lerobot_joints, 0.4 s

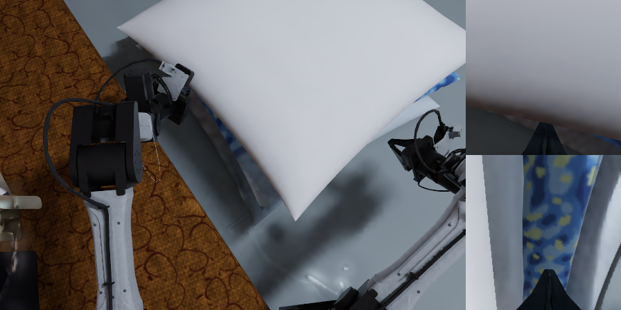R joints -51 153 76 1 -56 10, 366 -407 300, 73 41 -55, -42 -38 -83, 0. L joints -2 160 90 24 29 25, 561 72 295, 59 -51 -62, -64 -76 1, 0. Camera 57 -4 1264, 32 -2 -95, -11 -99 -2
{"right_j1.pos": -51.2, "right_j2.pos": 153.0, "right_j3.pos": 75.9, "right_j4.pos": 1.2, "right_j5.pos": -55.6, "right_j6.pos": 10.0, "right_grip.pos": 0, "left_j1.pos": -2.4, "left_j2.pos": 159.7, "left_j3.pos": 89.9, "left_j4.pos": 24.3, "left_j5.pos": 29.2, "left_j6.pos": 25.5, "left_grip.pos": 0}

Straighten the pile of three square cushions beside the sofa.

{"right_j1.pos": -51.8, "right_j2.pos": 152.9, "right_j3.pos": 74.7, "right_j4.pos": -5.9, "right_j5.pos": -54.5, "right_j6.pos": 7.9, "right_grip.pos": 0, "left_j1.pos": -4.4, "left_j2.pos": 159.7, "left_j3.pos": 93.3, "left_j4.pos": 23.6, "left_j5.pos": 29.6, "left_j6.pos": 23.9, "left_grip.pos": 0}
